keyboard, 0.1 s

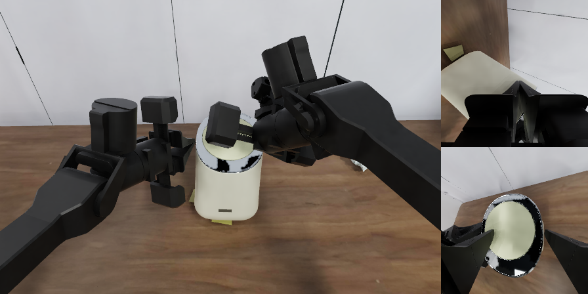R 42 388 417, -39 72 57, 91 40 11, 86. L -57 406 438, 53 36 76, -5 -89 45, 0. Camera 599, 0 69 72, 100 0 0

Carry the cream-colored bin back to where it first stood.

R> d2 w17 L> d2 r1 w14 q1 x1
